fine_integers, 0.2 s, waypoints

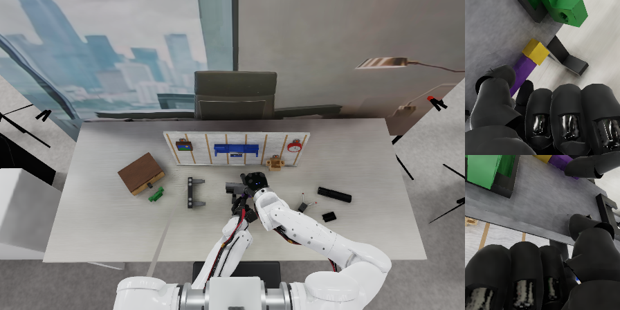R 429 -48 148, 8 49 -87, -99 13 -2, 12, tips -12 -137 189, -5 -154 187, -19 -118 105, -9 -115 98, 5 -116 88. L 413 -49 61, 96 -27 2, 2 -2 -100, 13, tips -12 144 196, -9 160 188, -13 122 113, 1 121 103, 13 122 90. Camera 22 -5 1233, 45 1 -89, -2 -100 -2
42889,-4779,14799,-17905,20227,4557,1218,-1214,-13696,18874,-484,-15378,18690,-1906,-11754,10456,-854,-11538,9835,474,-11624,8799,41294,-4900,6053,-10599,13886,-14324,1299,-1205,14445,19633,-907,16033,18827,-1295,12178,11325,133,12099,10278,1330,12198,9049

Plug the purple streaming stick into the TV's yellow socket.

42887,-4776,14800,-17906,20226,4558,0,-1234,-13708,18876,-484,-15379,18690,-1910,-11756,10453,-854,-11538,9834,473,-11624,8798,41277,-4939,6060,-10599,13882,-14328,2580,-1698,13966,19880,-1172,16451,19103,-1297,12179,11322,121,12105,10265,1323,12203,9040
